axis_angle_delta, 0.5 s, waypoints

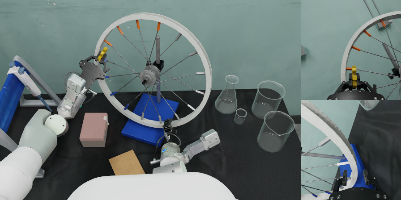R 608 -11 73, 92 -2 -39, -37 -38 -85, 40. L 721 216 289, 81 -45 38, -27 -86 -43, 9. Camera -8 4 890, 67 6 -74, 5 -100 -3

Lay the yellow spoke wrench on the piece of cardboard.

right position: 1.4 0.1 -0.5; rotation: 0.94 -0.32 0.15 0.1; gripper: 4.0
left position: 0.7 -0.3 0.2; rotation: -0.91 0.42 -0.05 0.7; gripper: 0.0
